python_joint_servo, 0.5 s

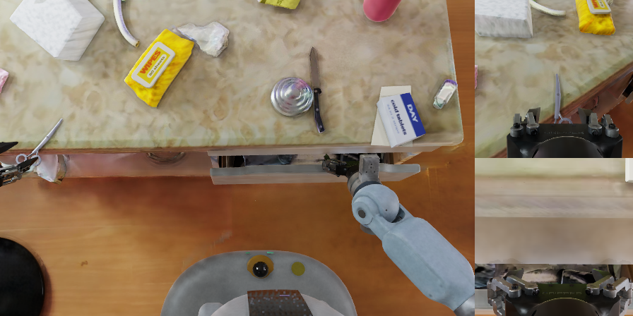R joints -60 48 -8 98 64 -26 38, 437 -251 208, 58 0 -82, 0 -100 0, 104. L joints 92 -24 -60 -81 -32 16 59, 409 535 430, 54 -41 -73, -60 -80 1, 61. Camera 171 54 1426, 21 0 -98, -2 -100 0
right.servo_j([-1.041, 0.839, -0.139, 1.717, 1.110, -0.453, 0.665])
right.gripper.move(0.104)
left.servo_j([1.598, -0.416, -1.054, -1.405, -0.562, 0.286, 1.034])
left.gripper.move(0.061)

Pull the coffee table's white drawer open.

right.servo_j([-1.131, 0.796, -0.139, 1.788, 1.101, -0.395, 0.686])
left.gripper.move(0.060)
